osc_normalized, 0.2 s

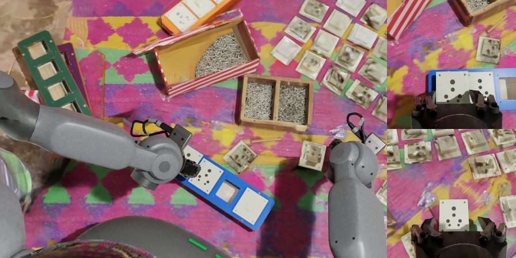R 616 -182 55, 40 -9 -91, -21 -98 0, 83. L 355 178 94, 28 0 -96, 0 -100 0, 64. Camera 118 -9 1304, 25 17 -95, 55 -83 0

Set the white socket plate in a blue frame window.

[0.000, 0.000, 0.000, 0.000, 0.000, 0.000, -0.72, 0.007, 0.021, -0.029, 0.000, 0.000, 0.000, 0.21]
